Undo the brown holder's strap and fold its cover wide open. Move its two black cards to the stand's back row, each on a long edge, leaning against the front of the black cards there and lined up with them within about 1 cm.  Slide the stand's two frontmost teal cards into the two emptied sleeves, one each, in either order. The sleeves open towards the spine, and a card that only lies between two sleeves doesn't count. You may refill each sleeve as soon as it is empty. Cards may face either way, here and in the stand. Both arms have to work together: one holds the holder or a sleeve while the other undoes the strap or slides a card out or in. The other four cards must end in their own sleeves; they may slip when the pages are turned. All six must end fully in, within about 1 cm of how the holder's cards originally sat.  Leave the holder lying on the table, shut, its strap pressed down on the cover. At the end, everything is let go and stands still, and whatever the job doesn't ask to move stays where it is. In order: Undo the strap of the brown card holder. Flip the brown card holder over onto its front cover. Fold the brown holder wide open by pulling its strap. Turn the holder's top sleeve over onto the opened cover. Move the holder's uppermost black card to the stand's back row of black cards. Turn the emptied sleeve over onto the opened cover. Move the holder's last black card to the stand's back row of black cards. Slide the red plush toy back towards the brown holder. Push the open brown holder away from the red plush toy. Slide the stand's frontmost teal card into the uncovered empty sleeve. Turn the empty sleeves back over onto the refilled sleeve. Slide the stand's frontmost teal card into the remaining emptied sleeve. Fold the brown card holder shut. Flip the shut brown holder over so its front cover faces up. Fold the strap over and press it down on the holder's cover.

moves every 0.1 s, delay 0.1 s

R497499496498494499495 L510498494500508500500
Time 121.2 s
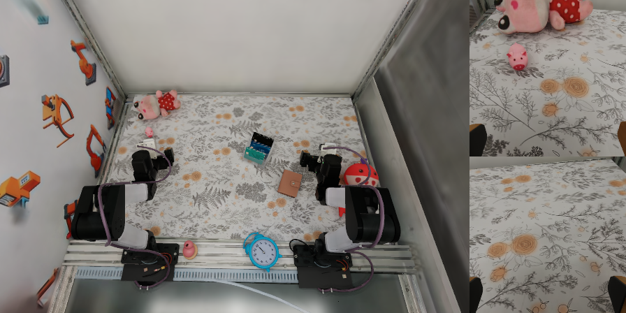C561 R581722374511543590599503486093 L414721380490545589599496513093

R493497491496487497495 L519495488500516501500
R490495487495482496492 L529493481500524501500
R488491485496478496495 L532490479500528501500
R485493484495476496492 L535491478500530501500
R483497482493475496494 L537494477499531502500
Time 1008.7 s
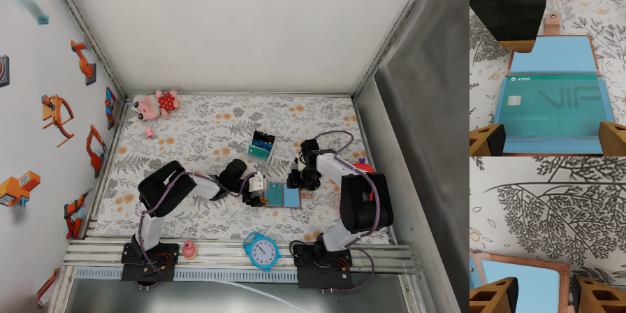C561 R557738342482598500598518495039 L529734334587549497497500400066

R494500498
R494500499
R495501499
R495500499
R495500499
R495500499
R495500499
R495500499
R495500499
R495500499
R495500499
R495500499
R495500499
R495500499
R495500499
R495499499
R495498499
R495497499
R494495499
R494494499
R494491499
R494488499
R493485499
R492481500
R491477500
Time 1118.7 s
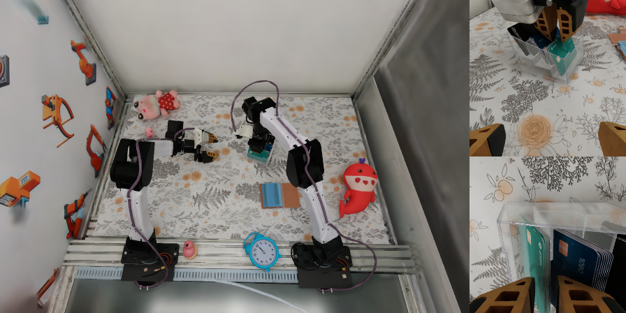C561 R519727382501600496538504593014 L479724380596528508509498400065

R500492502
R500492502
R499494499
R497497494
R497497492
R495491496504501502500
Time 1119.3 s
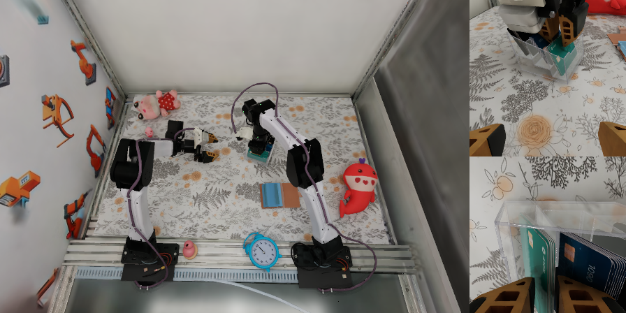C561 R520729381502600495538504593014 L479724380596528508509498400065

R497490497503501501500
R496490497
R496490498
R496490498
R497490498
R496490498
R496490498
R496490497
R496490498
R496490498
R496490497
R496490498
R497490498
R496490496
R495489495
R495489494
R495489493
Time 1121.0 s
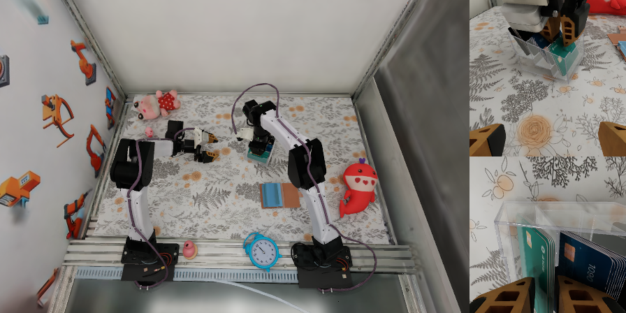C561 R520729380501600496538503593014 L479724380596528508509498400065

R494489491
R494488490
R494488491
R494488492
R494489493
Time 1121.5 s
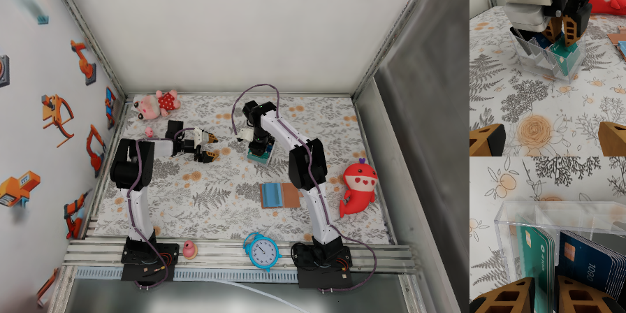C561 R520729380501600496538503592014 L479724380596528508509498400065

R494489493
R494488493
R494488493
R494488493
R494488493
R494488493
R495489495
R497490498
R500494500
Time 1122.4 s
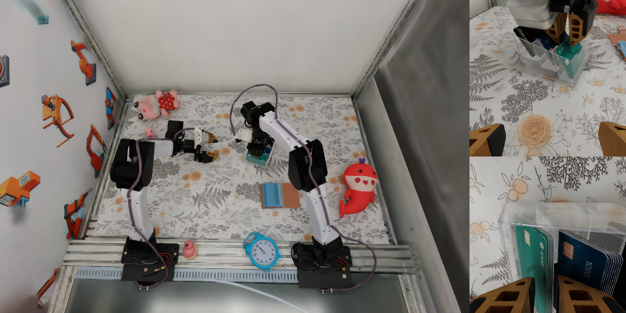C561 R518727378501600498538502593014 L479724380596528508509498400065

R502497500
R502498500
R502498500
R502498500
R502498500
R502498500
R502498500
R502498500
R502499500
R502498500
R501501500
R500503500
R500505500
R500506501
R499505501
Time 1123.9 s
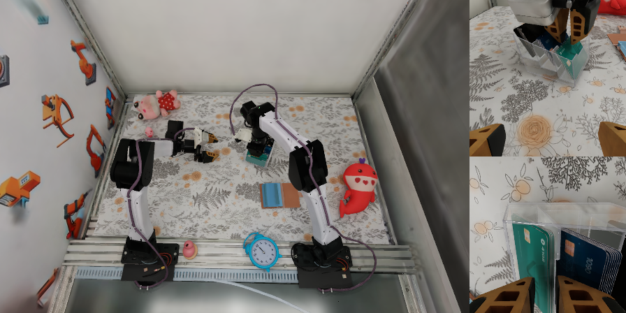C561 R518727378501600497538502592014 L479724380596528508509498400065

R499504502
R499504502
R499504502
R499504502
R499504502
R499504502
R499504502
R499504502
R499504501
R500504501
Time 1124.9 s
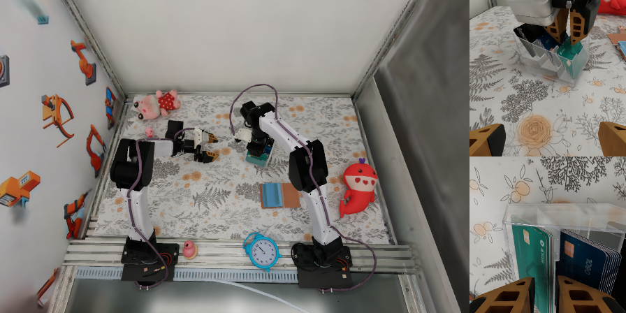C561 R518727378500600498538502592014 L479724380596528508509498400065

R501503501
R501502500
R501502500
R501502500
R501502500
R501502500
R501502500
R501502500
R501502500
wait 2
R500502500
R500502500
R500503500
R499504500
R499504500
R500504500
R500504500
R500504500
R500504500
R500504500
R500504500
R500504500
R500504499
R500504499
R500504499
R500504499
R500504499
R500503499
R500504499
R500503499
R500503500
R500503499
R500503499
R500503499
R500503499
R500503499
R500503499
R500503500
R500503500
R500503500
R500503500
R500503499
R500503500
R500503500
R500503499
R500499500500500500500
R500494500
R501490500
R501486500501500499500
R501485500502500499500
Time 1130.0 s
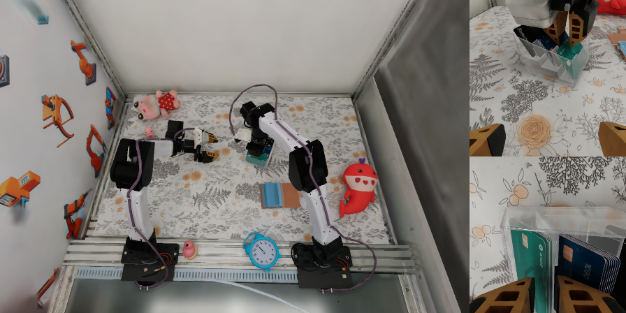C561 R517728378500600499538501592014 L479724380596528508509498400065

R501484500504500498500
R501483500506500498500
R502482500507500498500
R503481501508500498506
R503480501508500499506
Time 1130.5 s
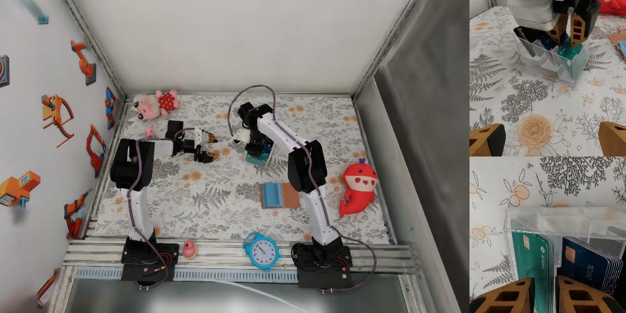C561 R517728378503600501538498593017 L479724380596528508509498400065

R503480501509500499500
R503480502509501499500
R503481502510501499500
R502481502510501499500
R502481502510501499500
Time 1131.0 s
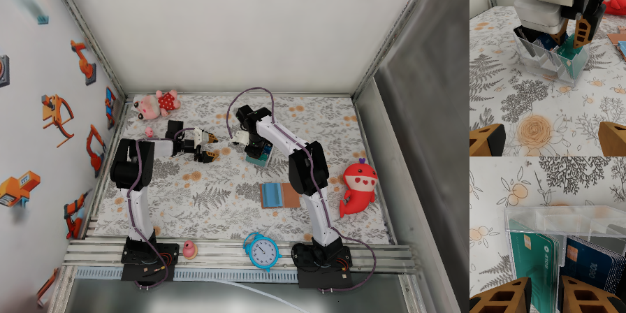C561 R517728377506600507537491592020 L479724380596528508509498400065

R502481503509500499500
R502482502509500499500
R502482502509500499500
R502482502508501500500
R502482502507501501500
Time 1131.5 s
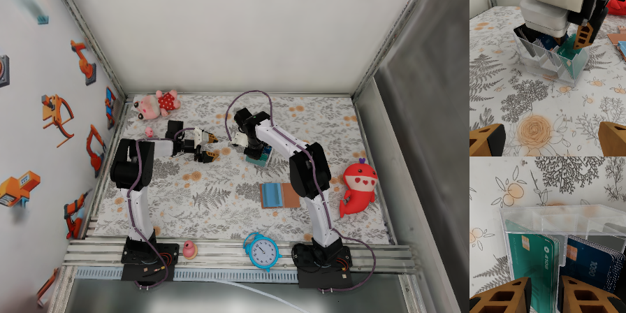C561 R517728378509599514537484592020 L479724380596528508509498400065

R502482502505501501500
R502482502505500501500
R502482502504500501500
R502482502504500501500
R502481502504500501500
R502481502504500501500
R502482502504500501500
R502481502504500501500
R502481502504500502500
R502482502504500502500
R502482502504500501500
R502481502504500501500
R502482502504500501500
R502481502504500502500
R502482502504500501500
R502482502504500501500
R502481502504500501500
R502482502504500501500
R502481502504500501500
R502482502504500501500
R502482502504500501500
R502482502504500501500
R502482502504500501500
R502481502504500501500
R502482502504500501500
R502483502504500501500
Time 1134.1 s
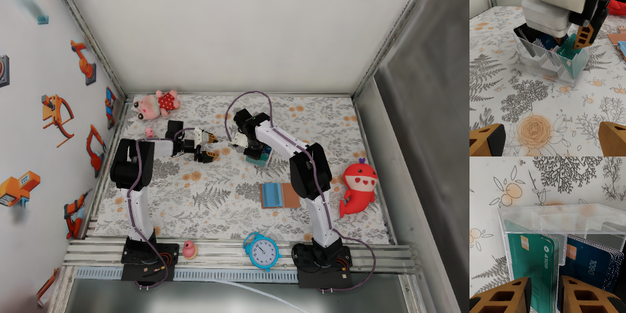C561 R517727378510598515537482591020 L479724380596528508509498400065

R502484502503500501500
R502485502503500501500
R501485502503500501500
R501485502503500501500
R501485502503500501500
R501485502503500501500
R501485502503500501500
R501486502503500501500
R501489502
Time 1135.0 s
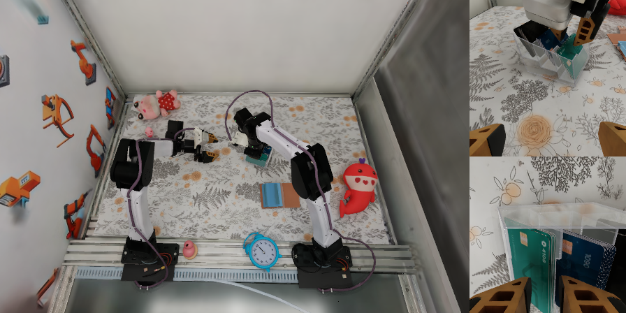C561 R517725378509598517537481591020 L479724380596528508509498400065

R501494501
R501498500
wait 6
R501503501
R501507501499500499500
R501508501
R501511501498500499500
R502514501497500498500
R502514501497500498500
R502515501497500498500
R502517501497500498500
R502518501496500498500
R502519501496500498500
R502519502496500498500
R502519501496500498500
R502519501496500498500
R502519502496500498500
R502519502496500498500
R502519501496500498500
R502519501496500498500
R502519501496500498500
R502519501496500498500
R502519501496500498500
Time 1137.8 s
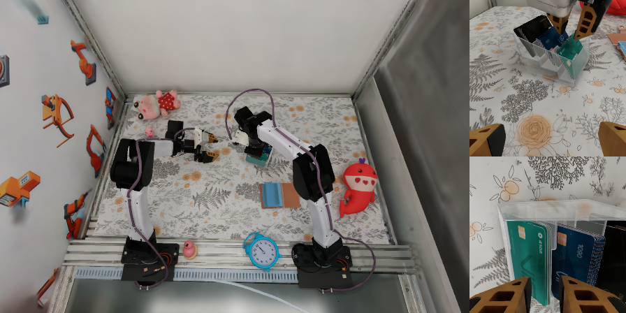C561 R517724378509598517537480591020 L479724380596528508509498400065

R502517501497500498500
R500512501
R500504502
R499503502
R499503502
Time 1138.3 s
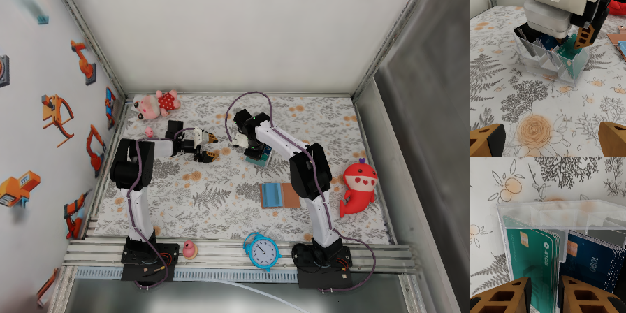C561 R518728377511598515536482591020 L479724380596528508509498400065

R499503502
R500502502
R500503502
R499502502
R499503502
R499503502
R499502502
R499502502
R500501503
R501499504
R501500504
R501501504
R502502503
R502503503
R502502503
R502502503
R502502503
R502502503
R502502503
R502502503
R502502503
R500501502
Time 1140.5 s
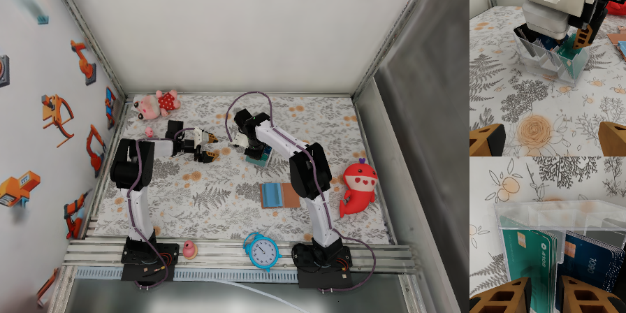C561 R519729378512598514536483592020 L479724380596528508509498400065

R498500501
R498499501
R498499501
R498499500
R498499500
R498499500
R498499500
R498499500
R498499500
R499499501
R500499501
R500498502
R500497503
R500496504
R499496505502500501500
R499496505502500501495
R499495505502500501495
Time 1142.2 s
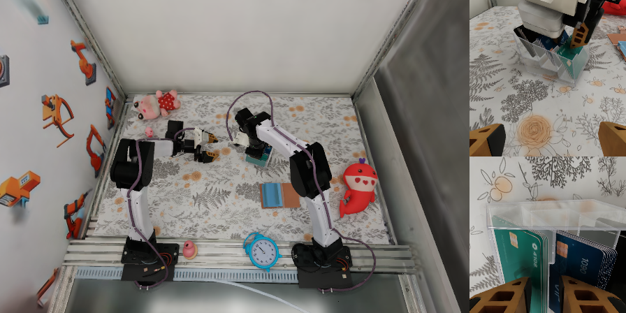C561 R519728379511598515536482591019 L479724380596528508509498400065

R500495505
R500494506
R500494506
R500495505
R501497503
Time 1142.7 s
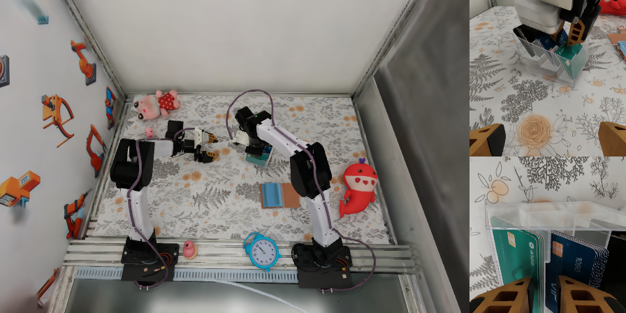C561 R519727380510598516536481591016 L479724380596528508509498400065

R500498503
R500498502
R500498502
R500498503
R501498502
R501498502
R500498502
R501498502
R501498502
R500498502
R500498502
R500498501
R500497502
R500496502
R501495502
R501495503
R501495503
R501496502
R501497501
R501497500
R501497500
R501497500
R501497500
R501498500
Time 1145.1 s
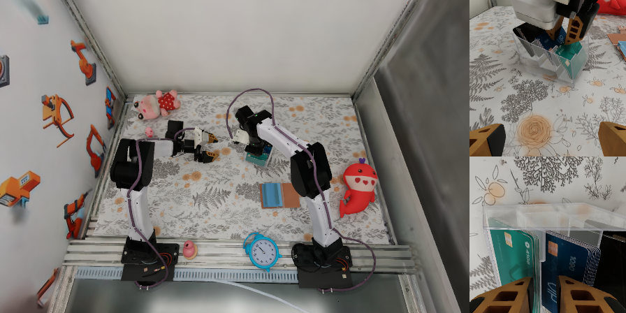C561 R518726381510598517536481591016 L479724380596528508509498400065

R502498500
R503500499
R503500498
R502500498
R502500498
R502500498
R502501497
R502501497
R500501496
R498501495
R497501492
R497501490497499499500
R498501490497500498500
R498501489497500498500
R497501490
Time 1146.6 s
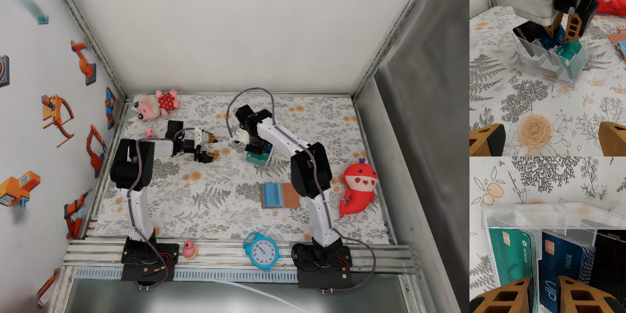C561 R519726381510598517536481591016 L479724380596528508509498400065

R496501491
R496500492
R496500492
R496500492
R496500493
R496500493
R496500494
